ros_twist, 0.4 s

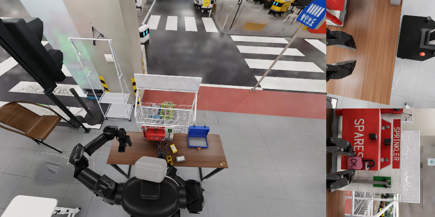R 475 -41 163, 100 0 -1, 0 -100 3, 33. L 395 287 196, 0 0 -100, -13 99 0, 27. Camera -45 -56 1357, 62 2 -79, 5 -100 1

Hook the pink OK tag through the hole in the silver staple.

right_twist: {linear: {x: 0.001, y: -0.001, z: -0.023}, angular: {x: 0.00, y: 0.00, z: 0.00}}
right_gripper: {position: 0.000}
left_twist: {linear: {x: 0.000, y: 0.000, z: 0.000}, angular: {x: 0.00, y: 0.00, z: 0.00}}
left_gripper: {position: 0.028}
